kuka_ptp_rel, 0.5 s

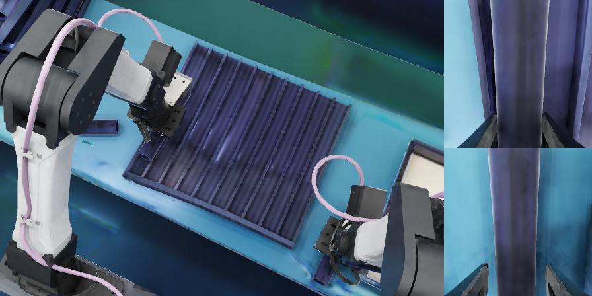R joints 11 127 37 11 3 15, 278 -185 28, 19 -1 -98, -8 -100 -1, 44. L joints 3 129 55 -7 1 4, 353 246 50, 17 -1 -99, -2 -100 1, 31. Camera 65 -25 959, 30 14 -94, 43 -90 0

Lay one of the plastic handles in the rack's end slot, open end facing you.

R: PTP_REL {A1 -0.15, A2 0.09, A3 -0.04, A4 0.13, A5 -0.03, A6 -0.15}
R: GRIP(43.7)
L: PTP_REL {A1 -0.10, A2 0.02, A3 -0.23, A4 0.45, A5 0.02, A6 0.01}
L: GRIP(19.7)
